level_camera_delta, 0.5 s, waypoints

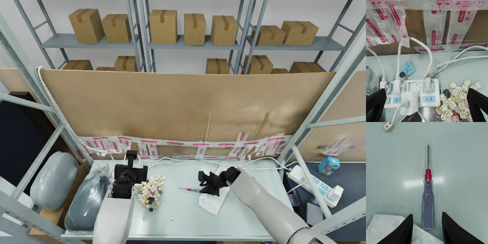R 106 899 415, -64 77 8, 13 0 99, 32. L -219 737 437, -8 62 78, 99 14 0, 89. Base. Camera 944, 1 71 71, 100 -1 0

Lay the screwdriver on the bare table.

R479515499500500501499 B500500500
